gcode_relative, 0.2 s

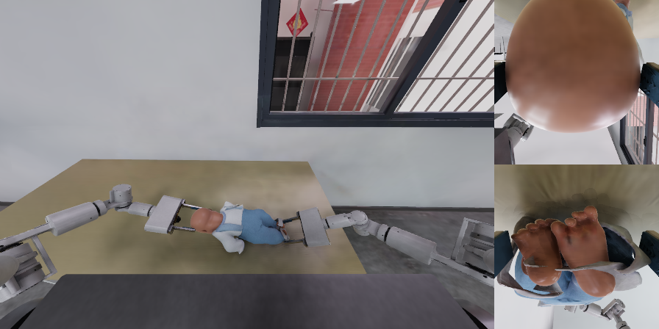R 378 -189 37, 7 84 -54, -100 5 -5, 93. L 394 243 133, -5 -96 -27, 100 -6 5, 94. Base. Camera 56 -1 739, 77 1 -64, 0 -100 -1

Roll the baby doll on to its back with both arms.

T1 G91 G1 X0.9 Y0.9 Z-1.5 A0.2 B0.2 C-0.5 S94.0
T2 G91 G1 X0.2 Y-1.2 Z-1.1
